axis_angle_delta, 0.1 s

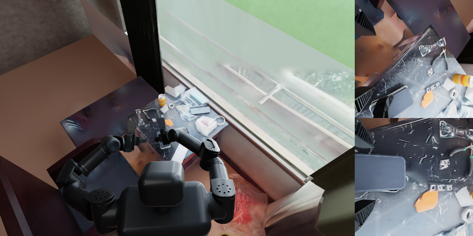R 577 11 49, 45 10 -89, 21 -98 0, 87. L 526 176 157, 56 -10 -82, -18 -98 0, 87. Camera -170 -42 1420, 55 -3 -83, -7 -100 0

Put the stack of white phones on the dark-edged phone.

right position: -1.9 -1.2 1.4; rotation: 0.00 0.05 -1.00 2.7; gripper: 8.7
left position: 0.0 0.0 0.0; gripper: 8.8
